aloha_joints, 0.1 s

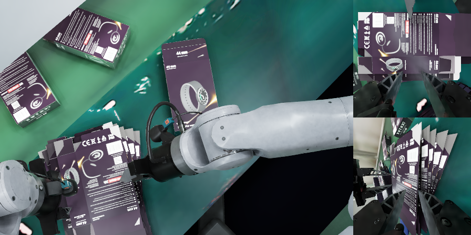R joints -84 -43 41 -116 123 9 -33, 318 -1 57, 36 65 -67, -32 -59 -74, 26. L joints 25 -47 -1 -90 0 16 -70, 381 121 54, -10 -18 -98, -88 48 0, 40. Camera 171 9 983, 18 -18 -97, -70 -71 0
[0.428, -0.828, -0.018, -1.562, 0.005, 0.274, -1.217, 0.49, -1.470, -0.743, 0.717, -2.023, 2.143, 0.166, -0.581, 0.31]

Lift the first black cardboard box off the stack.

[0.428, -0.828, -0.018, -1.563, 0.005, 0.275, -1.216, 0.49, -1.477, -0.740, 0.722, -2.016, 2.146, 0.175, -0.534, 0.30]
